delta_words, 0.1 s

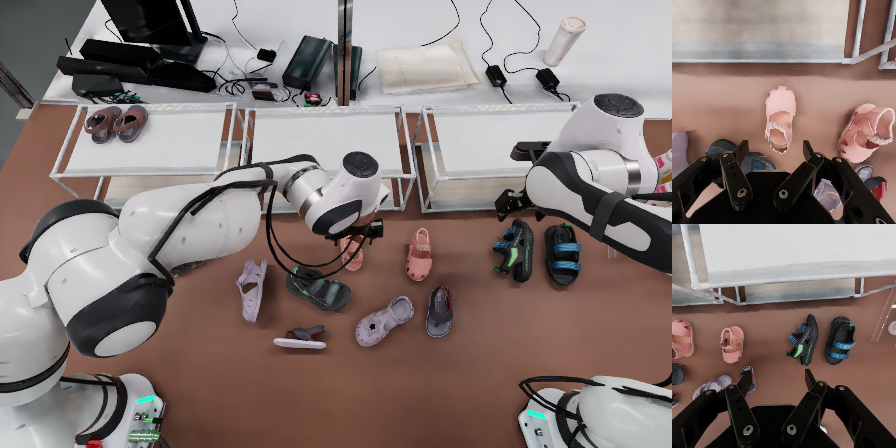R 431 763 405, 0 100 -1, 100 0 0, 85. L 43 910 410, -1 100 0, 100 1 3, 85. Camera 1012, 0 89 46, 100 0 0

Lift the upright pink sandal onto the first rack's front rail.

R left 1 down 1 away 2 tipaway 0 close 1 L left 2 down 1 near 2 tipaway 0 open 1
